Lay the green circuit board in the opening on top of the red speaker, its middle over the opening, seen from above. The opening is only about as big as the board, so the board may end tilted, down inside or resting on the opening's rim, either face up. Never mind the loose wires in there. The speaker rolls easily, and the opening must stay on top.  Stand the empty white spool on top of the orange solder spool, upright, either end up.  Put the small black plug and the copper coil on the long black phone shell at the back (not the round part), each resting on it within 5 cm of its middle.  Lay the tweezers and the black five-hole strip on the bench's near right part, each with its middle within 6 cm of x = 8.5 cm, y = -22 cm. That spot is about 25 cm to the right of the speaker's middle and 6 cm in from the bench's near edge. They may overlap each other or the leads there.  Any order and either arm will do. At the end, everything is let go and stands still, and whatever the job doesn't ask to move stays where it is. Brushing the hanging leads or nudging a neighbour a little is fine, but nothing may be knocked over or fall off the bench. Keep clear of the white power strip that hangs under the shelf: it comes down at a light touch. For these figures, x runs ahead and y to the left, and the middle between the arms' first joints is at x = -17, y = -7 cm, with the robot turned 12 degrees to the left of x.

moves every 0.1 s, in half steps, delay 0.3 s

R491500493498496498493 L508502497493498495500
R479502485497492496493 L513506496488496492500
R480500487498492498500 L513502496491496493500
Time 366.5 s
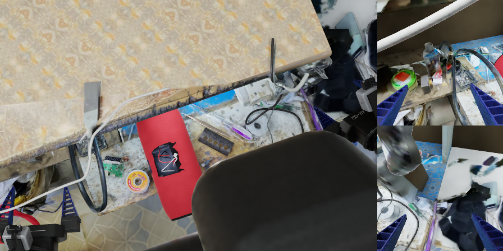C582 R576745303455560566583501556104e635658213 L423742254494526596600502506103e445672145

R482500487498492498489 L515504495488496490492
R479500483495492497490 L519506493484494487492
R477500484495492497494 L521504494484494489495
R475500484498490498482 L521504494486494488491
R475500482498490498482 L519504495486496488492
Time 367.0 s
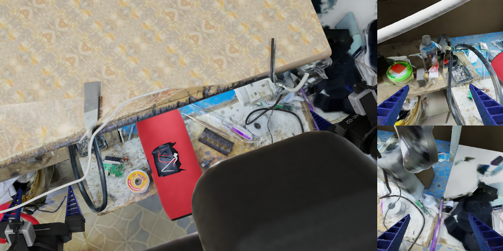C582 R572745300453562562580500560091e635657215 L426744253493536593599496510099e445669143

R475500482497490496490 L521504492486496488495
R480500487499492496500 L517502495488496490500
R481500485500492498482 L517504495490496489491
R479500481498490498482 L519504495488494490491
R477500482498488498490 L523506492486494488495
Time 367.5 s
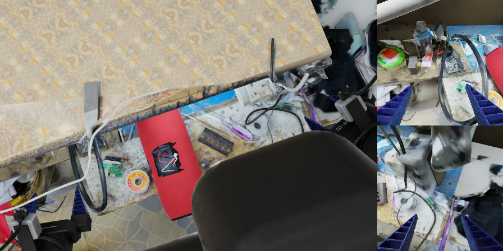C582 R566746295450565556574500567070e636656217 L432745251493550586598486516088e445665141

R477500486498490498500 L521504494490494488500
R479500483498490498481 L519504493490496489492
R477500482500490498481 L521506492490496489492
R476502480498490498489 L523506494490494488495
R477500482498490500500 L521506494490494489500
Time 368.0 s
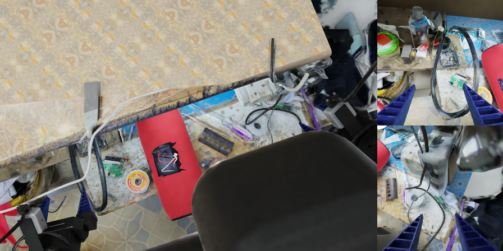C582 R561746291446567551569500572049e637656220 L436747250494558581595479522078e445664141

R479498481500488500494 L521504494492494489491
R479498481500488500494 L523504494492494487491
R477498482500488500500 L525506494491494485495
R481500485500492500500 L520504497494496489500
R481500483498492498500 L522504496494496491500
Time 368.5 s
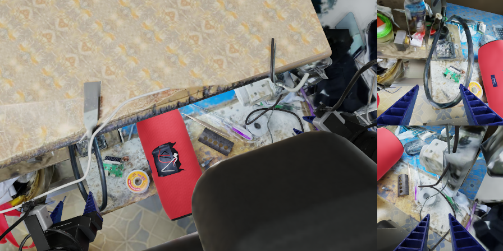C582 R556746286443568545562500578030e638656223 L441748248496566575592473529066e445664141

R479498481498490498500 L527506493494494487500
R477496482500488500500 L530506495493492483500
R486500486500492500500 L520504497496496490500
R488500488500492500500 L518502497498496490500
R488498488500492500500 L521504494496494488500
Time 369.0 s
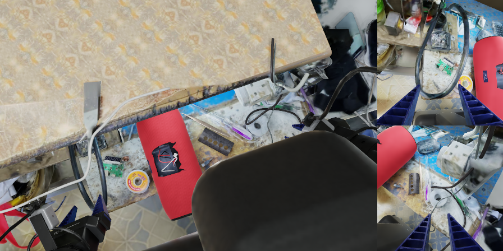C582 R551746282439569539555501584028e639657226 L447750246500571570586464536064e446665141

R488496488500494500500 L523506492494494489500
R488496490500494498500 L521504494496494488500
R490498491 L517504495498496490500
R490498491500496500500 L517504493499496492500
R490498491500496500500 L515506491499496492500
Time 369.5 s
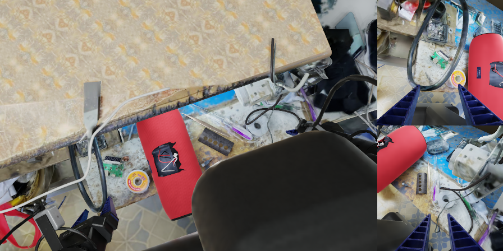C582 R548746279437569535550501587028e639657228 L452751245504574568581458541064e447666141

R491496493500496498500 L515506491499496492500
R493498495 L513504492499496492500
R493498495500496500500 L511504494499496494500
R495498495 L509504494497498494500
R495498497 L509504494499498494500
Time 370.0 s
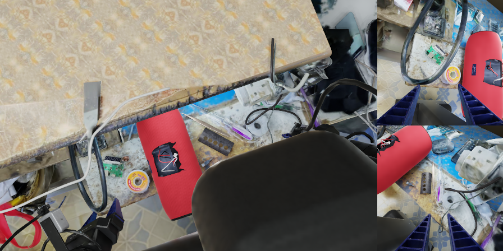C582 R546745277437570533547500588028e639657229 L455752244507574567576453544064e448666140

R495498497500498500500 L509504494
R495498497 L507504495499498496500
R495498495500496498500 L507504495
R495496495 L507504495499498496500
R493496495 L507504495499496496500
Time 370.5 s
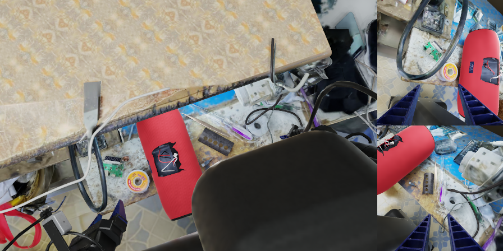C582 R545745276437570532545500589028e639658229 L458752243509574567573450546064e448665140

R495498495500498498500 L507504493499496496500
R493498495 L509504494499498494500
R493496495500496500500 L509504494
R493496495 L509502494499498496500
R495496497 L508502497
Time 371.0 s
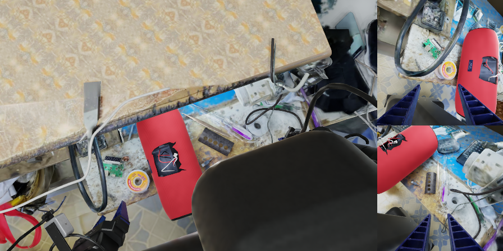C582 R544745275437572530544500590028e639658230 L459753242510573567571447547064e449665140

R495498497 L503502495
L502502498
hold
hold
hold
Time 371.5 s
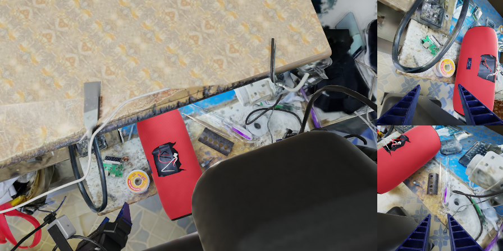C582 R543744274437572529542500591028e639659231 L461753241511573567569446548064e449665140

hold
R500504502500498498500e499506504
R497518507501496494500e493522509
R492536513503492491500e486544514
R482552515502486489500e477562522
R472562515502482486500e467576532
R455566510502474486500e455584546
R437564500500466486500e445586558
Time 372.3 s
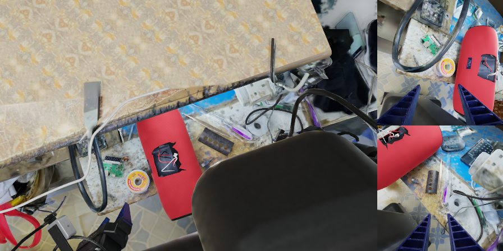C582 R541749275439574527537497593028e636665233 L461753241511573567569446548064e449665140

R426560492499458484500e433582570
R418550485502450486500e424572578
R421540479502446486500e420558578
R429532475502444486500e418546577
R439520478504448487500e421532572
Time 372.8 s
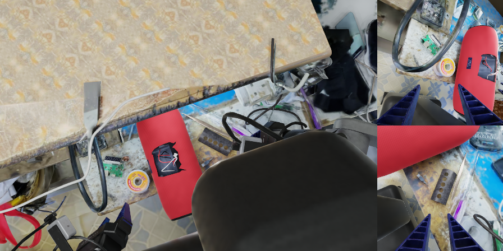C582 R527765275444582509506493600028e623685246 L461753241511573567569446548064e449665140

R455514483506456487500e431520560
R469510487504464489500e447512545
R485506492503478493500e468504528
R496504501502494498500e488500510
hold
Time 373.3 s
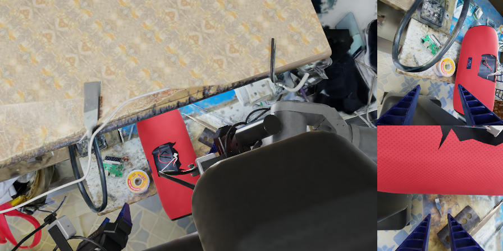C582 R511771269455589488460492591028e604695263 L461753241511573567569446548064e449665140

hold
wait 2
R498504500
R498506498500498500500
R498508498
R498508498498498500500
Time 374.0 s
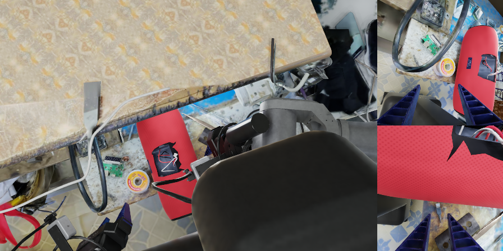C582 R510772268458590486455492589028e601696266 L461753241511573567569446548064e449665140

R498508498
R498504498500498500500
R498504498
R496506499
R496506499
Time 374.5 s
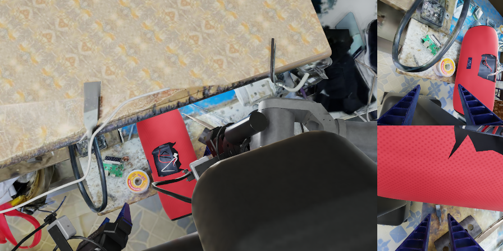C582 R510774268458590485454493588028e600696266 L461753241511573567569446548064e449665140

R496506499
R496508501
R498506498
R498506498
R500506500
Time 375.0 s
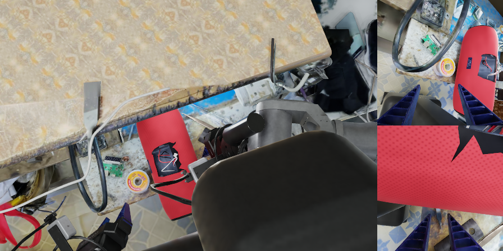C582 R509775268458590485453493588028e599696266 L461753241511573567569446548064e449665140

R500508500
R500508500
R500500500
R500500500
hold
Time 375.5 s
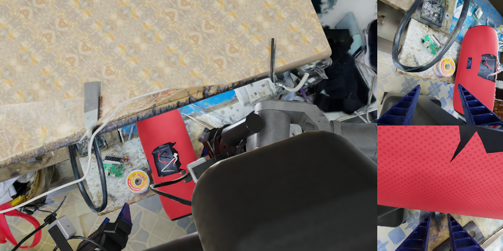C582 R508777268458589485453492588028e599697266 L461753241511573567569446548064e449665140

hold
R502500500500500500472
R502500500500500500473
R500500500500500500486
R500500500500500500494
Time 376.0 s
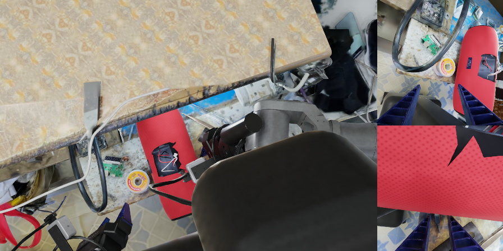C582 R508776268458589485453492588022e598697266 L461753241511573567569446548064e449665140

R500500500500500500494
R502500500500500500494
R508486501502506500494
R516470501504514497494
R515468504507522493494
R509474507509528490494
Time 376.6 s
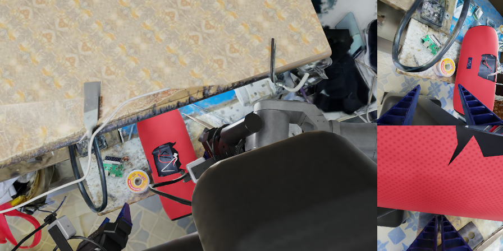C582 R508776268458590486454492588008e598697265 L461753241511573567569446548064e449665140

R503480506507532491494
R505484507506532489494
R503486508506532489494
R501488508506532489494
R501490508506532487494
